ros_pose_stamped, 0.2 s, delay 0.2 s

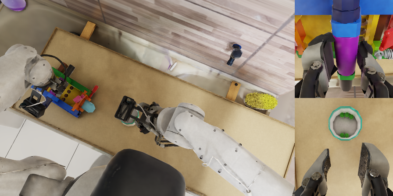R 295 74 185, 0 55 -84, 100 1 1, 40. L 278 392 124, 0 -1 -100, 14 99 -1, 29. Camera 189 1 1060, 19 8 -98, 40 -91 0
right_pose: {position: {x: 0.2951, y: 0.0743, z: 0.1851}, orientation: {x: -0.673, y: -0.682, z: -0.205, w: 0.199}}
right_gripper: {position: 0.0395}
left_pose: {position: {x: 0.2784, y: 0.3922, z: 0.1238}, orientation: {x: -0.070, y: -0.998, z: 0.004, w: 0.002}}
left_gripper: {position: 0.0287}

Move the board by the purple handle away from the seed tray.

right_pose: {position: {x: 0.2952, y: 0.0742, z: 0.1851}, orientation: {x: -0.673, y: -0.682, z: -0.204, w: 0.199}}
right_gripper: {position: 0.0400}
left_pose: {position: {x: 0.2820, y: 0.3941, z: 0.1586}, orientation: {x: -0.070, y: -0.998, z: 0.003, w: 0.002}}
left_gripper: {position: 0.0000}
